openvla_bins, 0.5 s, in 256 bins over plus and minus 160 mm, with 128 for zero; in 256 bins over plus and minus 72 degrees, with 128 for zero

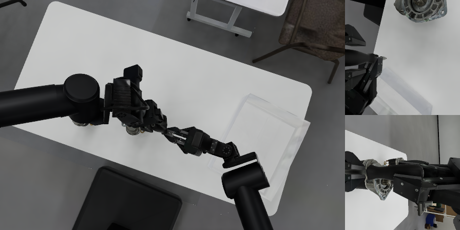R -11 61 920, -87 -26 43, 34 -93 12, 7. L -48 34 854, 37 37 85, 93 -23 -30, 40. Camera 1156, 0 -10 -99

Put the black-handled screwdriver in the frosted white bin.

155 137 127 126 134 130 0 109 109 84 128 128 128 97
